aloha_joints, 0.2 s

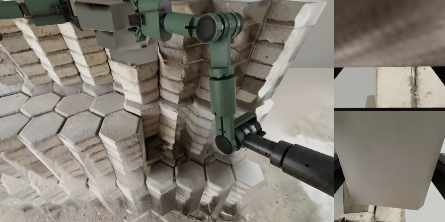R joints 165 -109 -83 -87 8 71 -96, 720 92 1439, 79 61 -5, 3 4 100, 74. L joints 12 45 -43 -59 41 -44 -27, 819 240 1450, 48 -88 -3, 4 6 -100, 73. Torso joints 657. Base. Head -4 42. Camera 103 -7 1548, 75 -4 -66, -5 -100 0
[0.215, 0.784, -0.744, -1.024, 0.712, -0.760, -0.478, 0.97, 2.885, -1.909, -1.456, -1.525, 0.133, 1.241, -1.669, 0.98, 0.657, 0.000, 0.000, 0.000, -0.070, 0.732]

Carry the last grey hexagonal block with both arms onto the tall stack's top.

[0.207, 0.798, -0.747, -0.996, 0.694, -0.773, -0.493, 0.79, 2.887, -1.944, -1.417, -1.516, 0.111, 1.224, -1.683, 0.80, 0.657, 0.000, 0.000, 0.000, -0.068, 0.731]
